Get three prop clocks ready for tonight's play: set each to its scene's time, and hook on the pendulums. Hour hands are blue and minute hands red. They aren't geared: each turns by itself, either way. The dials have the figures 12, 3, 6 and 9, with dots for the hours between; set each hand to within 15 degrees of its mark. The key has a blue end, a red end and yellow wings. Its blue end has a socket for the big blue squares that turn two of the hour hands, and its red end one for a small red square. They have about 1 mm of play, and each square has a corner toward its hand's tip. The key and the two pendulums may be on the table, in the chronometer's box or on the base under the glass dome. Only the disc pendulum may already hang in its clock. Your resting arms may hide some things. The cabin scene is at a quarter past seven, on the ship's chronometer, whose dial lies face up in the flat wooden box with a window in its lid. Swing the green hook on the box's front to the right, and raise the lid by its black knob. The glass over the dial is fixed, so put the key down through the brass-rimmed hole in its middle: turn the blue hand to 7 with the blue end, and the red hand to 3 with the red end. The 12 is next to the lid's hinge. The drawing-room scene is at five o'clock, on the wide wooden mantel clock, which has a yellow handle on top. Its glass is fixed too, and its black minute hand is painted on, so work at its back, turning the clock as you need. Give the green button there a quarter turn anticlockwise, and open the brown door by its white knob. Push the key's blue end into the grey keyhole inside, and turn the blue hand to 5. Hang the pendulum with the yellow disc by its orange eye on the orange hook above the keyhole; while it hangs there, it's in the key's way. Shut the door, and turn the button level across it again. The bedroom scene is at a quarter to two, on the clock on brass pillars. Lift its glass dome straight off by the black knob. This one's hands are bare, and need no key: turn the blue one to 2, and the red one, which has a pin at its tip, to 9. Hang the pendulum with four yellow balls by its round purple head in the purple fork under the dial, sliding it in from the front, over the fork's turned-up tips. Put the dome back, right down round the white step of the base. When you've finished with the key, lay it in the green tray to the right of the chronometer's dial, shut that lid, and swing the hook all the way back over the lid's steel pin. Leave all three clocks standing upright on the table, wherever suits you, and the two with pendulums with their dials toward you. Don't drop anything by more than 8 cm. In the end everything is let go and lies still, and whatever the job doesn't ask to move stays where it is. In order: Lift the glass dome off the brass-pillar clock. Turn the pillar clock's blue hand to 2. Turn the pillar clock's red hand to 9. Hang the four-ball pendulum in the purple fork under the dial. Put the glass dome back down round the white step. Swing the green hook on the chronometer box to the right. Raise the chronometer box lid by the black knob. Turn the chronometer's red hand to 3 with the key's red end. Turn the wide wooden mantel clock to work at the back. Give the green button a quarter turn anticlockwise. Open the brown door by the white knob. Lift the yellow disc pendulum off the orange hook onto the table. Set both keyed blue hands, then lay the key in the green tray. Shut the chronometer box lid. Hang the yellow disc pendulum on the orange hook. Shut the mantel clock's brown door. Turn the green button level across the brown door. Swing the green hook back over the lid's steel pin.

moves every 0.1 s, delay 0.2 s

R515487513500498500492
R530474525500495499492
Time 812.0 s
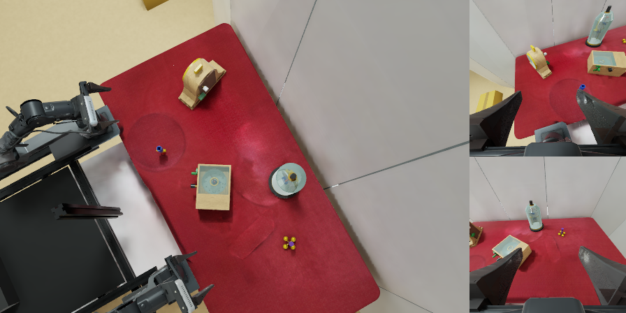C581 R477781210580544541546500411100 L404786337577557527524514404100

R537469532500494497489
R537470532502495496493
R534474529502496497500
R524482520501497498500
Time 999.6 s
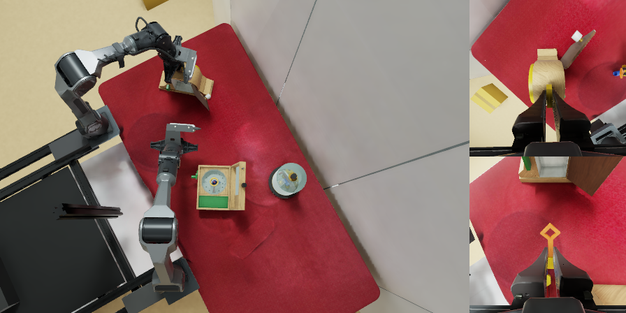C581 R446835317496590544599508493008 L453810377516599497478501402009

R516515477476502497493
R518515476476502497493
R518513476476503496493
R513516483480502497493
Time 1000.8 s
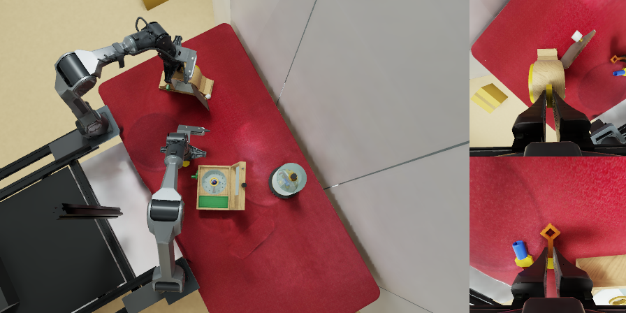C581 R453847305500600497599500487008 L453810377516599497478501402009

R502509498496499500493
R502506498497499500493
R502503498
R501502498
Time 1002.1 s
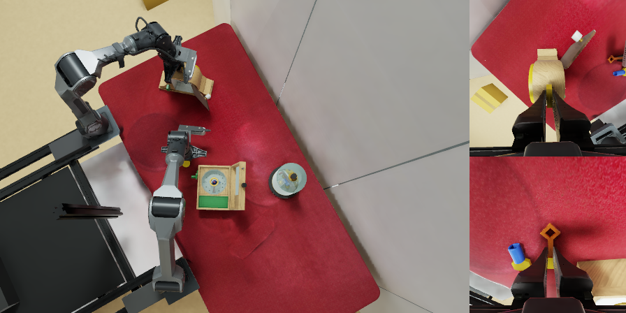C581 R453850305500600494599500488008 L453810377516599497478501402009

R500501499500500500517
R500501499500500500517
R500501499500500500512
hold
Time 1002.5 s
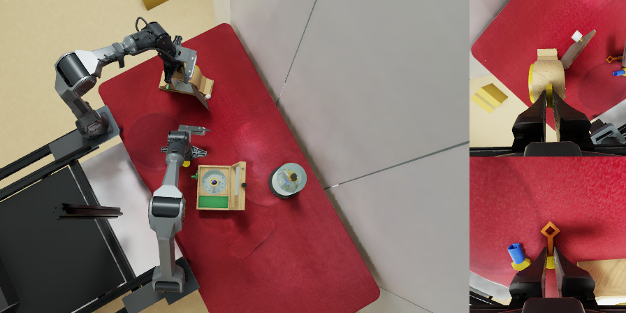C581 R454850305500600493599500488017 L453810377516599497478501402009

R498481499
R496464498
R495460496506500501500
R494463496511501502500
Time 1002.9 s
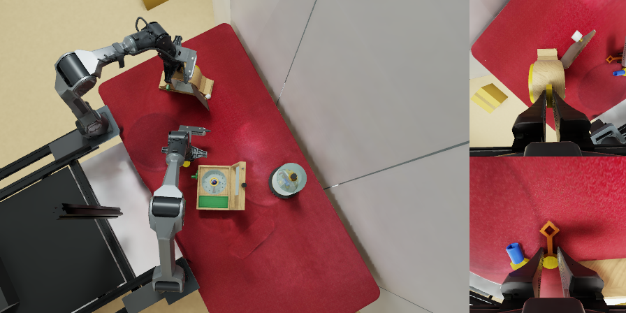C581 R454848304500600492599500488023 L453810377516599497478501402009

R492476495517502502500
R490487496521503503500
R488492497524503503505
R487493498526503503505
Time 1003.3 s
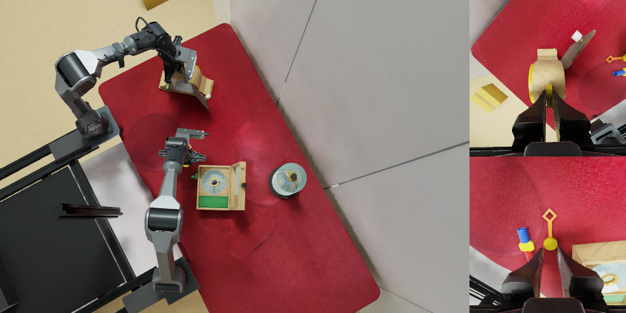C581 R452840300498600504599503487023 L453810377516599497478501402009

R487492499526503502500
R487492500526503501500
R487492500526502500500
R488492500527502499500
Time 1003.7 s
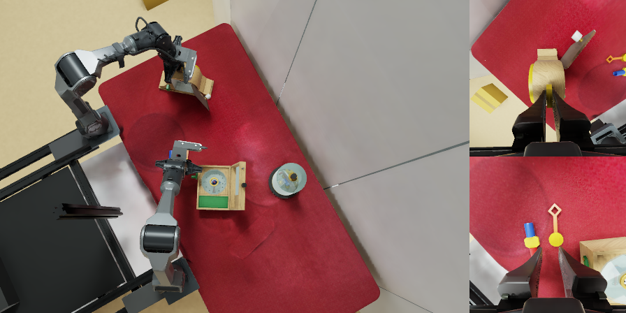C581 R449840296496597525599508485027 L453810377516599497478501402009

R488491499527502498505
R488491499527502497505
R488493497526501496505
R490495497524500494500
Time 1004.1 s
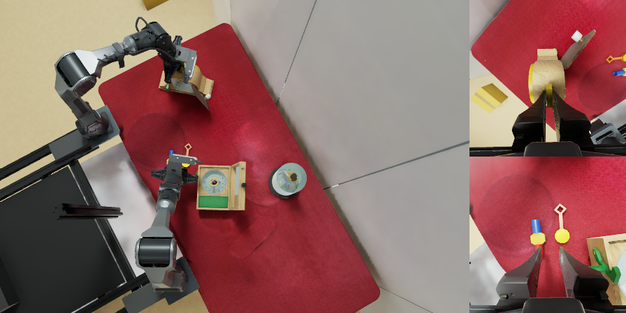C581 R445840293497588548598511486031 L453810377516599497478501402009

R493493500518500496500
R493492500517499495500
R493495499515499495500
R493497497515498494500
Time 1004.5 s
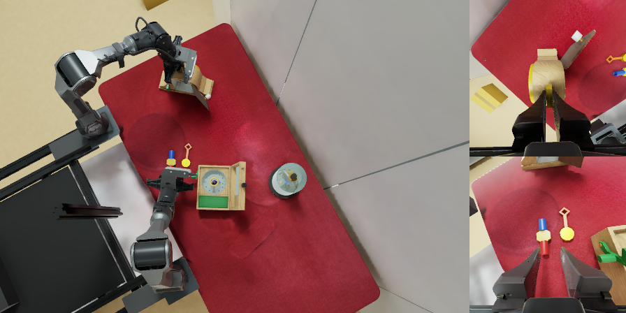C581 R442840290501574567599509489034 L453810377516599497478501402009

R496497499511499496500
R496495500510499496500
R495496499510498495500
R494497497510497494500
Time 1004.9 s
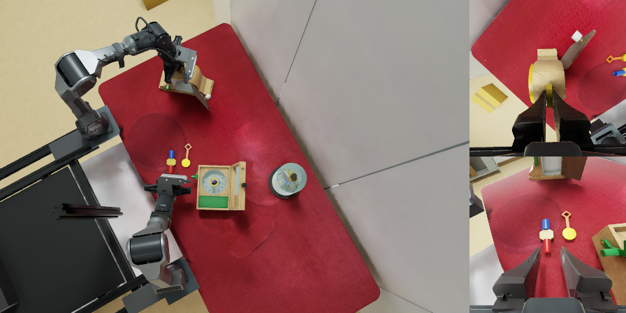C581 R440840288503566575599505491034 L453810377516599497478501402009

R494497497510497494500
R496496499509498496500
R498495501506499498500
R499495502504500499500
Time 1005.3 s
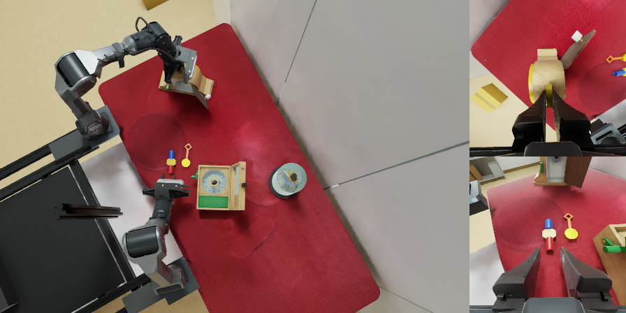C581 R439841287504560580600500495034 L453810377516599497478501402009

R499496502
R499497501
R499497501
R499498501
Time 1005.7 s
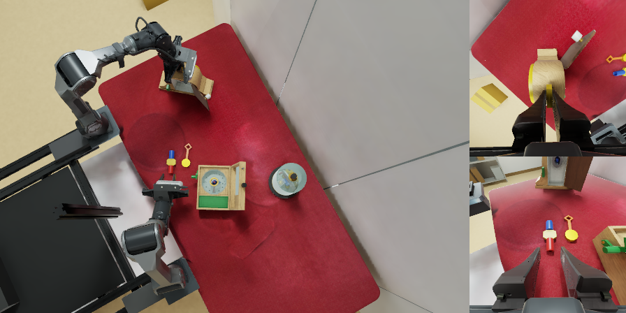C581 R438840287505557582600499495034 L453810377516599497478501402009

hold
hold
hold
R502506506
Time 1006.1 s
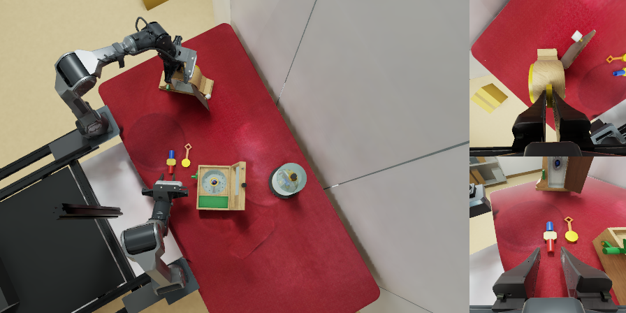C581 R438840287505556583600499495034 L453810377516599497478501402009

R502511510
R501511513
R501508515
R500507514
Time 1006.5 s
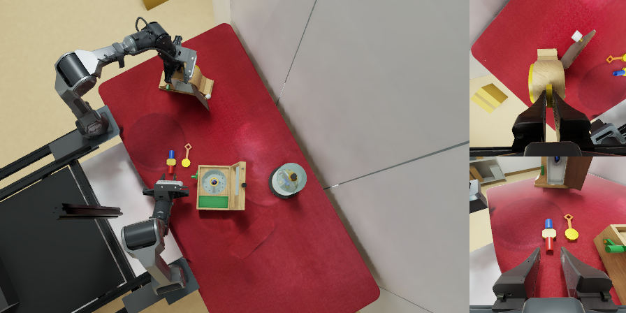C581 R439843288506557582600498495034 L453810377516599497478501402009

R499506513
R499503511502499501500
R499502510
R499503510
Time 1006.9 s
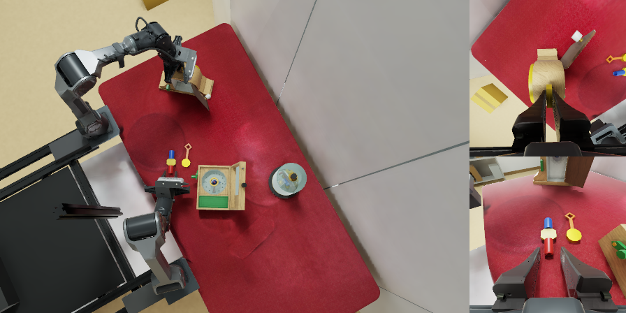C581 R439846290506557582600498495034 L453810377516599497478501402009

R499504510
R499504510
R499501509
R499499507
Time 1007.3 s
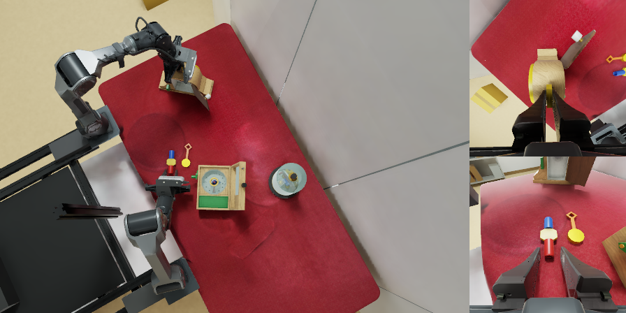C581 R439848292505557582600498495034 L453810377516599497478501402009

R499497506
R499497506
R499497506
R499497505
R499498504
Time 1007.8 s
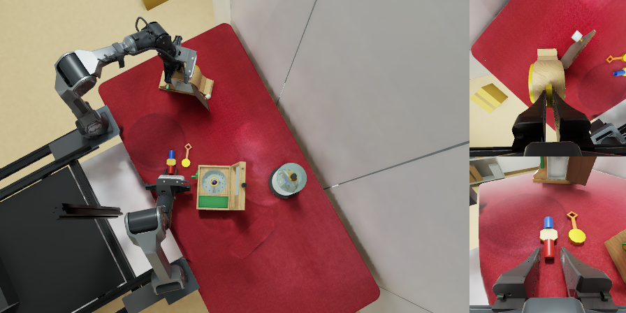C581 R439849293505557582600498495034 L453810377516599497478501402009

R499499502
hold
hold
hold
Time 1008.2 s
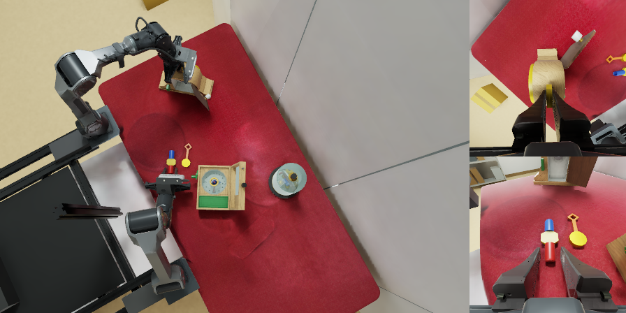C581 R439848294504556583600499496034 L453810377516599497478501402009

R500500500500500500465
R500500500500500500465
R500500500500500500480
R500500500500500500483
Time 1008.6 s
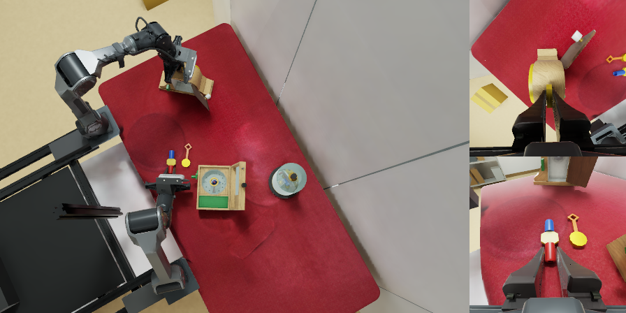C581 R439848294504556583600499496018 L453810377516599497478501402009

R500500500500500500483
R500500500500500500483
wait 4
R499482500
R499464501501499500490
R498459509504501506490
R497466515505502510490
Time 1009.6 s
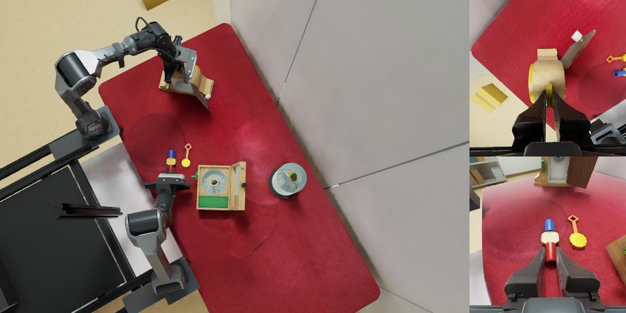C581 R438843295503555583600500496017 L453810377516599497478501402009

R497477522506504515490
R494480529507504519490
R493479532508504521490
R494479533508503522490
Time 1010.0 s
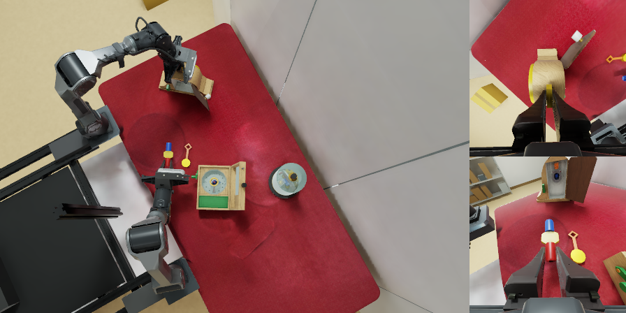C581 R437834302500550587599514492017 L453810377516599497478501402009

R495483533507503522490
R496489534505502522490
R497492534504502523490
R498493533503501523490
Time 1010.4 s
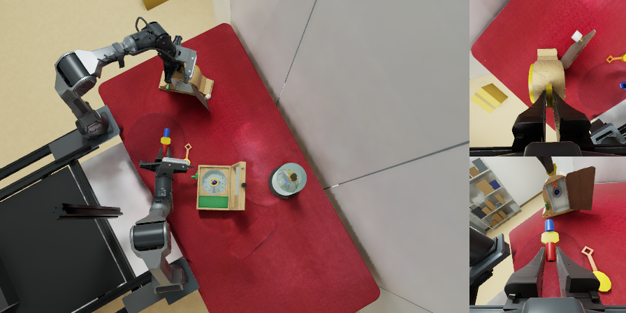C581 R436827314492540591591540490017 L453810377516599497478501402009

R500493533503501523490
R501493533502501523490
R504494532501500523490
R506495531500500523490
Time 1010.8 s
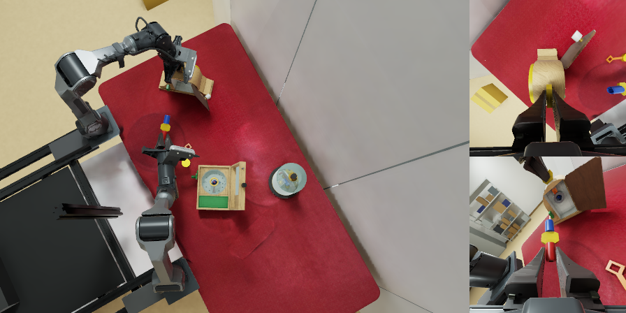C581 R436825325485533593577563491017 L453810377516599497478501402009

R508495530500499523490
R509496529500499523490
R510498529499499523490
R511501529498499523490
